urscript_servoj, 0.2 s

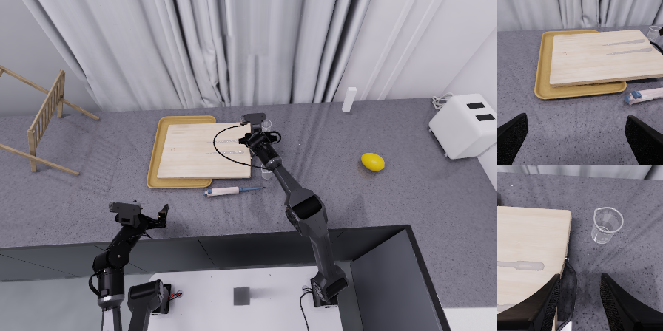R joints 28 125 -121 -23 56 33, 540 -87 103, 65 0 -76, 3 -100 3, 42. L joints 12 38 -36 -33 38 38, 240 273 163, 86 -14 -50, -17 -99 -1, 99. Camera -100 -40 950, 52 -1 -86, -4 -100 -1
servoj([0.4881, 2.1736, -2.1196, -0.4101, 0.9819, 0.5742]) # right
rq_move(148) # right
servoj([0.2072, 0.6608, -0.6365, -0.5768, 0.6618, 0.6681]) # left
rq_move(1) # left

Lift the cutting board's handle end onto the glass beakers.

servoj([0.5242, 2.2406, -2.1834, -0.5028, 1.0635, 0.6399]) # right
rq_move(169) # right
rq_move(0) # left
